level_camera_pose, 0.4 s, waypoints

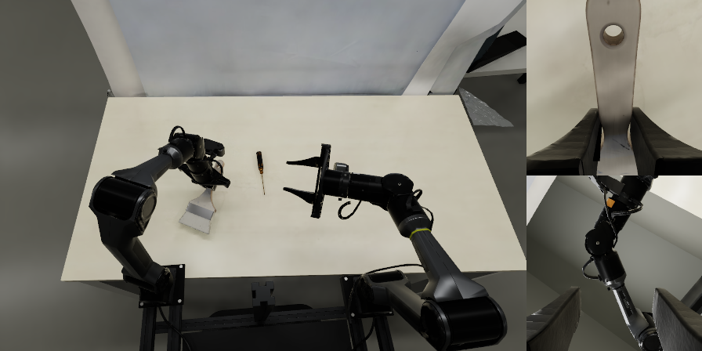R 77 631 323, -93 24 28, -14 49 -86, 53. L -148 876 416, 12 99 0, 91 -11 -39, 22. Camera 953, 2 89 46, 100 -2 0
R519658331407524528486549414053 L463719354512599500591489461022

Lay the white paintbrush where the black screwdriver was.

R519658331407524529486549414054 L460726356505599489597492476000
